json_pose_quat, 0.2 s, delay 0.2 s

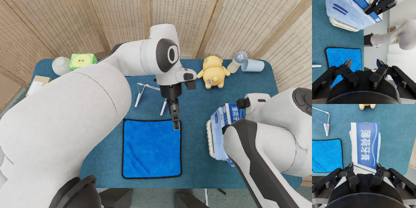R 400 -277 218, 0 0 -100, 11 -99 0, 67. L 414 -45 236, -69 -25 -68, -68 -7 73, 85. Camera 246 8 849, 35 4 -94, 12 -99 0
{"right": {"position": [0.400, -0.277, 0.218], "rotation": [0.001, 0.998, 0.056, 0.000], "gripper": 0.067}, "left": {"position": [0.414, -0.045, 0.236], "rotation": [0.346, 0.704, -0.585, -0.205], "gripper": 0.085}}

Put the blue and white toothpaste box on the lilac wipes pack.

{"right": {"position": [0.401, -0.276, 0.233], "rotation": [0.000, 0.998, 0.056, 0.001], "gripper": 0.085}}
